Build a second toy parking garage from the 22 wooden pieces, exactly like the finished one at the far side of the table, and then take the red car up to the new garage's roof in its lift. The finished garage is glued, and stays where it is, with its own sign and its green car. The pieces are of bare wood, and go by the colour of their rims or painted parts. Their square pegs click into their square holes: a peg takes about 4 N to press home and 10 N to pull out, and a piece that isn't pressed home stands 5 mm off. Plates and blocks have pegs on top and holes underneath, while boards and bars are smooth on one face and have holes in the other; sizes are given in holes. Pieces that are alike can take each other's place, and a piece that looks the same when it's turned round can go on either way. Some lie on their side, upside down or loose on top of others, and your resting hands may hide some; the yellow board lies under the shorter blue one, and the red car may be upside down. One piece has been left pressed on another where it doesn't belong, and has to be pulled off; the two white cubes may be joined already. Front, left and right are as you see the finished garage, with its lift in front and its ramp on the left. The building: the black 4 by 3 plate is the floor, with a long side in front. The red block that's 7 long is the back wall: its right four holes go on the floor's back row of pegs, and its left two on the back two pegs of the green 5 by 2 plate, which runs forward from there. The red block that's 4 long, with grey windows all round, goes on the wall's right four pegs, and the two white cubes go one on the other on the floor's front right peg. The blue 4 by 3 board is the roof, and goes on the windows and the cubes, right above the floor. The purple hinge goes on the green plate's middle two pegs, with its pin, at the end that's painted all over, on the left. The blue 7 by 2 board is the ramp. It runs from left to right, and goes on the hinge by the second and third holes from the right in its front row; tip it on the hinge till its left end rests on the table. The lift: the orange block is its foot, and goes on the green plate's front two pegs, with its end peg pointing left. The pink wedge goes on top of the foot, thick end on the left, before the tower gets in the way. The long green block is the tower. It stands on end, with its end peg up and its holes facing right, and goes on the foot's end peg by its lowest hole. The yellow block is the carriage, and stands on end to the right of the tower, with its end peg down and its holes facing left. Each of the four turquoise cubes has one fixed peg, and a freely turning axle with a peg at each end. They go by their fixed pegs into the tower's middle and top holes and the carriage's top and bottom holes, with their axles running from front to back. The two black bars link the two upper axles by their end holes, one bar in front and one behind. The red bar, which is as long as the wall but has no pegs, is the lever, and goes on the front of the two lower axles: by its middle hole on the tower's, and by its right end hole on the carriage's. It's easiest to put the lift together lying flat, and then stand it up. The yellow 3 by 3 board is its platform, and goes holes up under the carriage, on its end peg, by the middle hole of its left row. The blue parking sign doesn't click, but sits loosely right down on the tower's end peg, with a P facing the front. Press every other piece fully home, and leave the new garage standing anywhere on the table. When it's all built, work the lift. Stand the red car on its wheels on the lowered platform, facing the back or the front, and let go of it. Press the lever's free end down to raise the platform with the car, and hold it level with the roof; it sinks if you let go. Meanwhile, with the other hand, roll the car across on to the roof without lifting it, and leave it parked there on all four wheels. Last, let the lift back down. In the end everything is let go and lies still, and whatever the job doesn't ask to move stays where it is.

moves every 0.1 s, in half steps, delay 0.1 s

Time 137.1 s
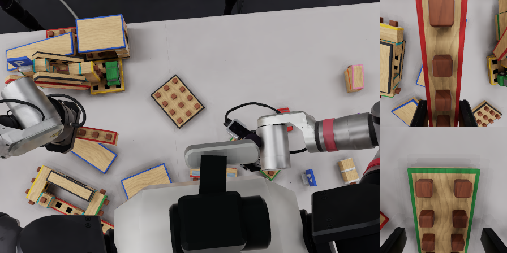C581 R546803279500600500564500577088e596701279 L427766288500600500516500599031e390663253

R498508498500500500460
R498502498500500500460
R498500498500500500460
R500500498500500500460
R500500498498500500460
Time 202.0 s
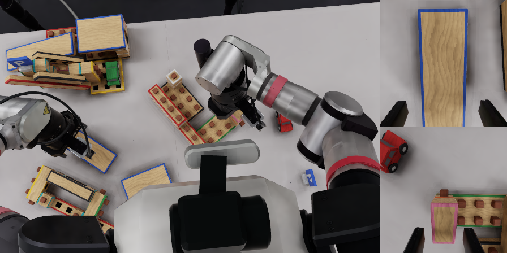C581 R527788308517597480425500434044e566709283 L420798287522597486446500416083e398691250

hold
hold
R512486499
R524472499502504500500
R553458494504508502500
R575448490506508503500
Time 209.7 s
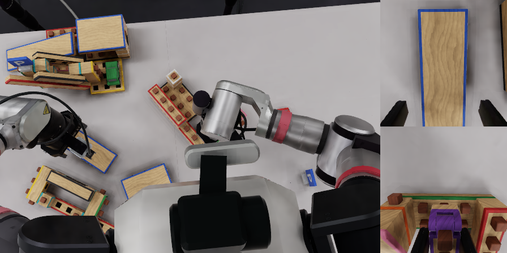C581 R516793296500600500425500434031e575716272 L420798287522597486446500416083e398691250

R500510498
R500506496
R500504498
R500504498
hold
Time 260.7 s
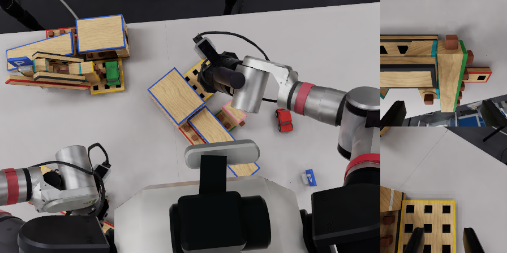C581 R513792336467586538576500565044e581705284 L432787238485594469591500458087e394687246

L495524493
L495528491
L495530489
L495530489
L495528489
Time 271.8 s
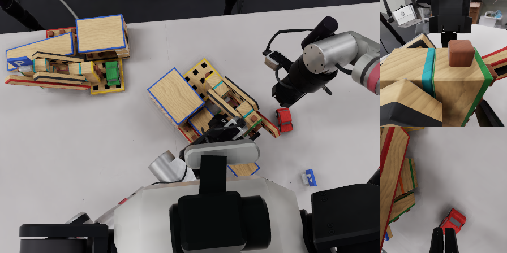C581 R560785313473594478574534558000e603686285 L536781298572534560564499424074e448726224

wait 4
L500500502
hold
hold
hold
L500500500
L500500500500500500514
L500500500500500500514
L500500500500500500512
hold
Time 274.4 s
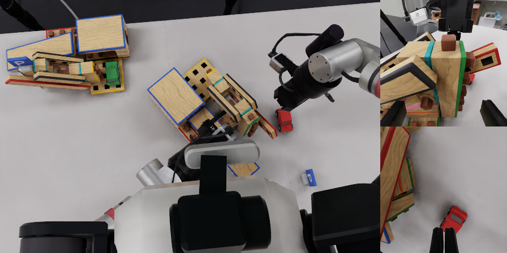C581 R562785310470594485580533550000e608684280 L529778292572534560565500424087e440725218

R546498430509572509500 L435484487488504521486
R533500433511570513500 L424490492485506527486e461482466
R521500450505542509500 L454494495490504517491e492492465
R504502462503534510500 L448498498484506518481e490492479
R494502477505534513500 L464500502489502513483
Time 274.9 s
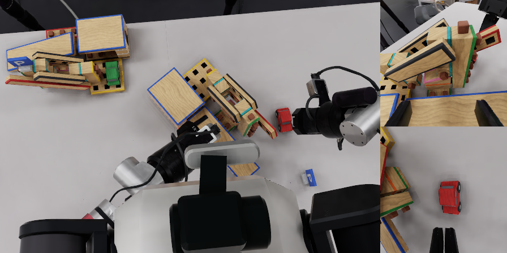C581 R570785297462592509592538507000e622675266 L516775290567550555562504421073e431722212

R490506459504542515500e522536408 L453502509490504519491
R493502473505536513500e516536407 L470506499490504515500
R478512459504550523500 L464498518490504519482
R454516459507568533500 L456504519481508528482
R439526449504568537500 L453498541482510532473
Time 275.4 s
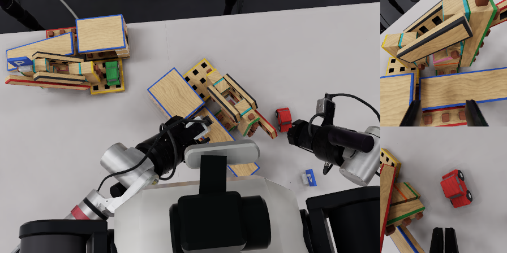C581 R565786291456585530582551476000e625684244 L506776291560566545557504418049e427721214

R437528465504562535500 L461500546480510532482
R446536482501542526500 L474498558481510530476
R454542495500526518500 L483500565481510530484
R464540512501512508500 L492500576481512530485
R472538517 L495502580479512530494
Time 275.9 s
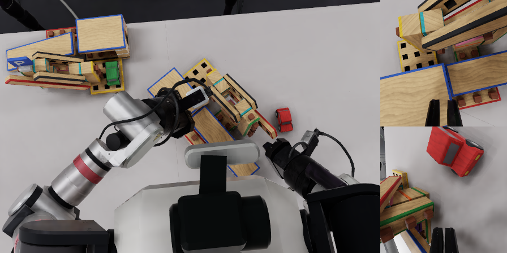C581 R549795283454571553546570446000e607705213 L497776305538589524546504412003e430720241

R484526518 L501506568483508524500
R489518511 L502512555486506519500e534458592
R495508506 L499520526491504511500e510466559
R498502502 L495522513499502506500
L494520497
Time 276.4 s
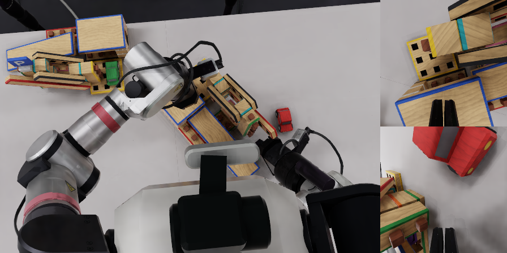C581 R546801285454571554545571446000e602710215 L497779319525596511540501408000e438712264

L498512498
L498508498e495492510
L498506496e493490509
L494502499
L498502498
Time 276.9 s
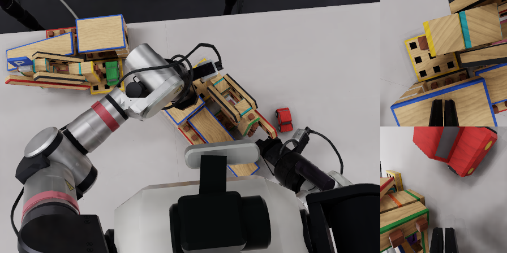C581 R546801285454571554545571446000e602710215 L497781319524596511540501408000e438711266

hold
L498502498
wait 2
L496504498
L496506498498500502500
L498506498
hold
L502502498e493488511
L502504498e491488513
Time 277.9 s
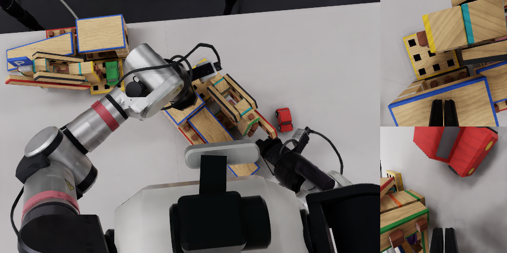C581 R546801285454571554546571446000e602710215 L496782318523597510540500409000e438711266

L500500500
hold
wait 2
L498504498
L497506494
L497508492
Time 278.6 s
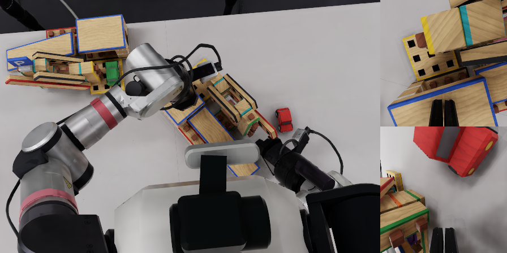C581 R546801285454571554546571446000e602710215 L496782318523597511540500408000e437710268

L495512491
L495512489
L495514489
L495514489e494496501
L495514489e494496501
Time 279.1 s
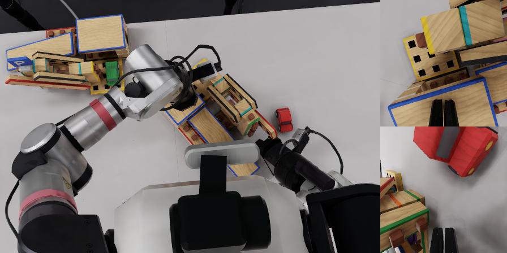C581 R546801285454571554546571446000e602710215 L496782318524596511540501408000e436710267

L495514489
L495514489
L495514489
L495514489
L495514489
L495514489
R495500506 L495514489
R493498511 L495514489
R493498513 L495514489
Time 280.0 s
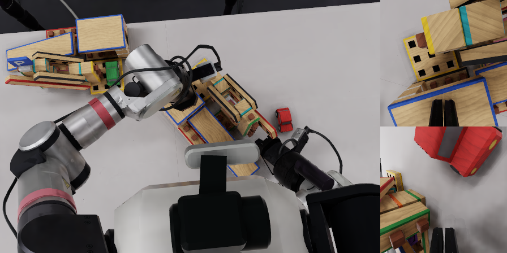C581 R545801286454571554546571446000e602711216 L496782318524596511540501408000e435709268

R495498512502498498500 L495514489
R493498509 L495514489
R495500510 L495514489
R497500508 L495514489
R497500506 L495514489
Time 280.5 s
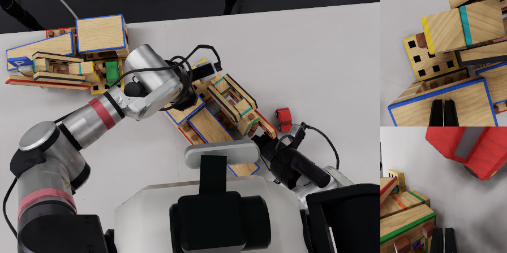C581 R543800288454570554547571447000e601712217 L496782318524596511540501408000e435709268

R497500506 L495514489
R497500508 L495514489
R499500506 L495514489
R499498506 L495514489
R499496508 L495514489
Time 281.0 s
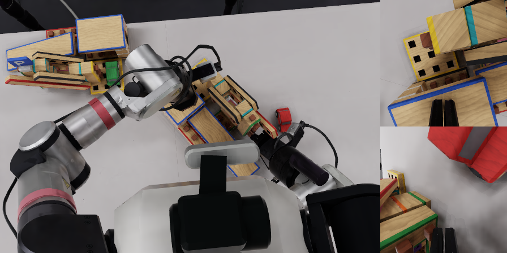C581 R543801289454571554547571447000e600712217 L496782318524596511540501408000e435709268

R497496508 L495514489
R497494510 L495514489
R497494510 L495514489
R497494510 L495514489
R497494512 L495514489
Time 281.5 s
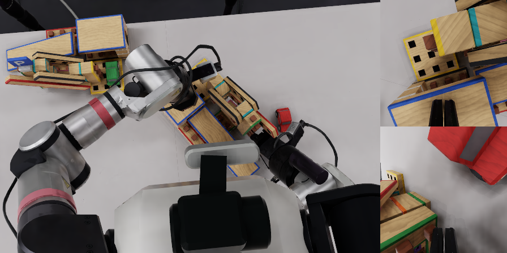C581 R543801289454571553547570447000e600713218 L496782318524596511540501408000e435709268

R497492512 L495514489
R497494512 L495514489
R495494512 L495514489
R495492512 L495514489
R497494508 L495514489
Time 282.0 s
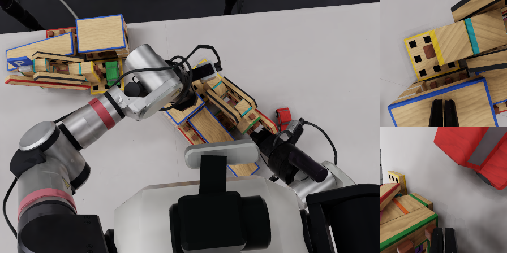C581 R542801291454571553547570447000e600713218 L496782318524596511540501408000e435709268

R497494510 L495514489
R495492512 L495514489
R495492512 L495514489
R495492512 L495514489
R495492512 L495514489
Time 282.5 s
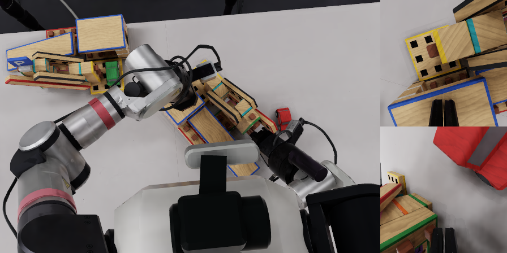C581 R542801291454572553548570447000e600713219 L496782318524596511540501408000e435709268

R495492512 L495514489
R495492512 L495514489
R495492512 L495514489
R495492512 L495514489
R495492512 L495514489
R495492512 L495514489
R499492506 L495514489
R502492500 L495514489
R511494489 L495506489
R521498476500496502500 L495500491
R533496473498478500500 L495484491
R538492480498464500500 L494468497500500500500
R543484497500446500500 L476458495
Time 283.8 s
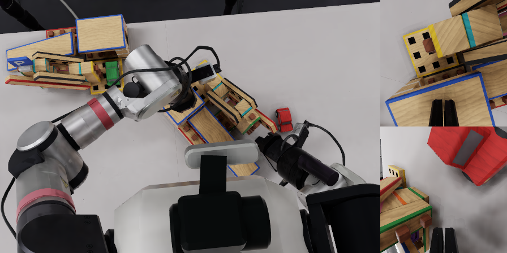C581 R547799287448570548552571452000e608707225 L495780317523597510540500408000e434708268

R530488499500460498500 L478474496e461480504
R535486508500458496500 L467476490e454476501
R521490496498466500500 L479480494
R547484515502450496500 L444482480
R548478501498430498500 L413478463
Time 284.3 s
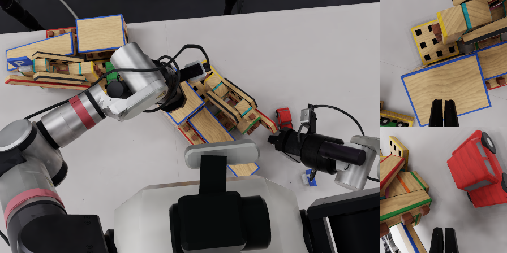C581 R554795286433570525566571475000e618692256 L488773315524597511540501408000e423703267

R556466524503424492500 L386478456
R543462531505434492500 L388476454e400448441
R515444550507454487514e489442551 L396478457e411444444
R495430568510468481507e496426540 L406480462
R469416585516476480510 L436486473
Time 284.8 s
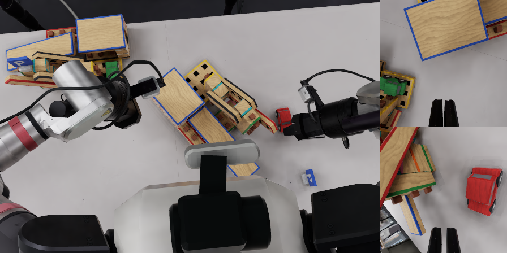C581 R562785293436576489574565515006e612677280 L461767304524597511540500408000e402694254

R458416590519482476505 L460490484
R442418590519480472516 L483494492
R434426588520478468513 L494498497
R409444581522474464520
R389458579522470460514
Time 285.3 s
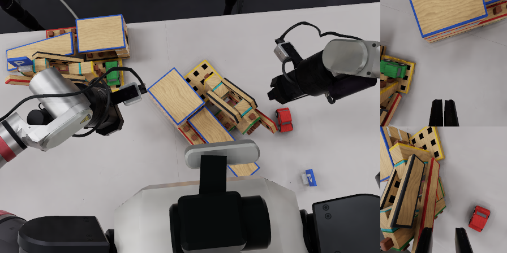C581 R553768312455589490582545534024e605659291 L453766301523597511540500408000e396689249

R371486563521468458517e356490571
R362508548520468460511e337512559
R377526519514474467506
R397536507509480473500
R427530502506486481500e416554499
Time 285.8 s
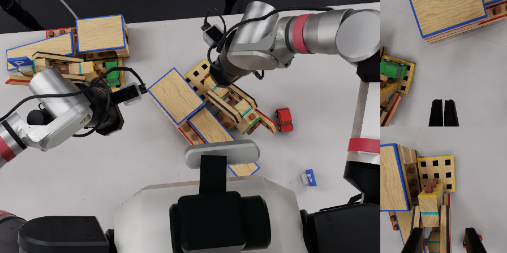C581 R521768325492600498579507561047e568660306 L453766301524597511540500408000e396689249

R454520501503490488500e458552494
R480512498
R490504497
hold
hold
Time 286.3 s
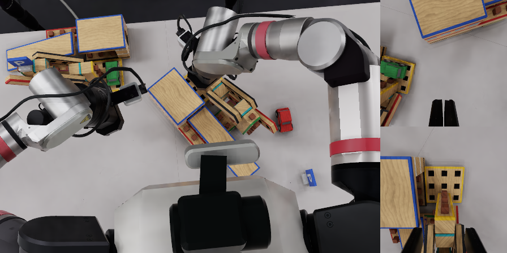C581 R512771325500600501576500566048e557667305 L453766301524597511540500408000e396689249

hold
R500506496
R502510496
R502518496
R504526496e517542494
R504532496e519552490
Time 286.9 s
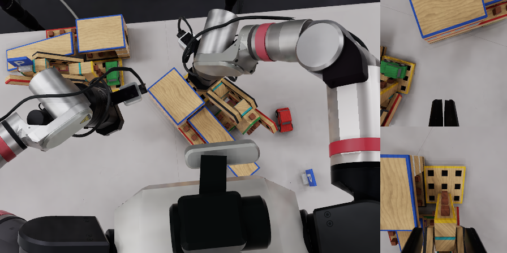C581 R512774325500600501575499566048e557669305 L453766301524597511540501408000e396689249

R502534496
R500530498
R498528500
R500522500e505532490
R500514498e509530491
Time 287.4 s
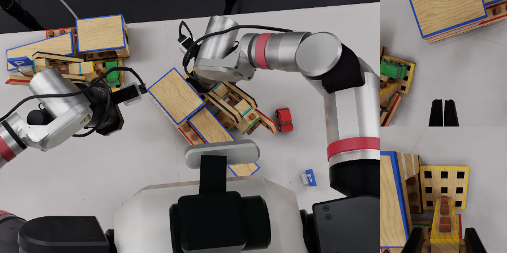C581 R513781325500600500576500566048e558678303 L453766301524597511540501408000e396689249

R500508498498502502460
R500502500500502500460
R500500498500500500468
R500500498500500500470
R500500498498500500470
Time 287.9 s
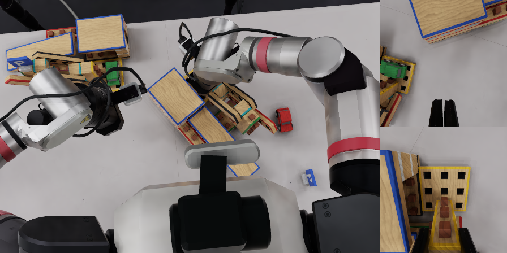C581 R513783325500600500576500565031e559682302 L453766301524597511540501408000e396689249

R500500498498500500470
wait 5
R500502498
R502504498
R502506496
R502506496
R502506496
R504506496
R504508496e511512495
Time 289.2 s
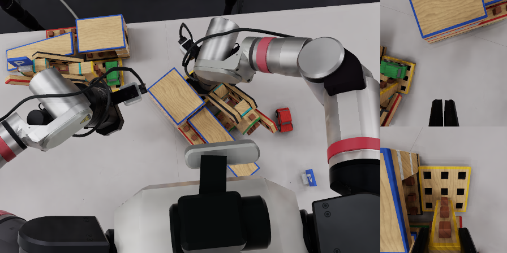C581 R513783324500600500576500565031e559682302 L453766301524597511540501408000e396689249

R502506496e511512495
R502504498
R502504498
R502504498
R502506498
R502506498
R502504498
R500500500
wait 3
L494500499
R500498500 L490500497
